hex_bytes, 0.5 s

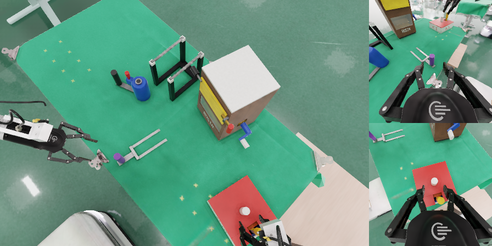R 196 779 -26, -16 81 56, 96 1 27, 59. L -299 774 189, 85 50 -16, -19 1 -98, 60. Camera 895, 0 94 34, 100 0 0

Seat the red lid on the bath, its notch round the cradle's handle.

8368035B280080080064C80080080080080080064D
